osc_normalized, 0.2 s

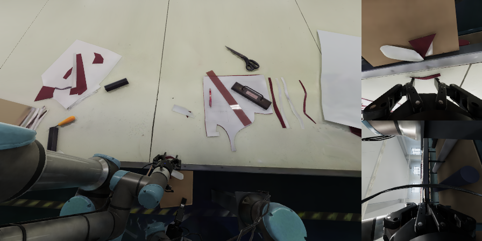R 30 -17 -6, 96 -29 0, 0 -1 -100, 5. L 243 60 11, 58 -12 -81, 21 98 0, 61. Camera 122 -10 794, 39 3 -92, 4 -100 -1

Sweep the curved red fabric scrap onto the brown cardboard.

[0.000, 0.000, 0.000, 0.000, 0.000, 0.000, 1.00, 0.062, -0.015, 0.000, 0.001, 0.002, -0.120, -0.38]
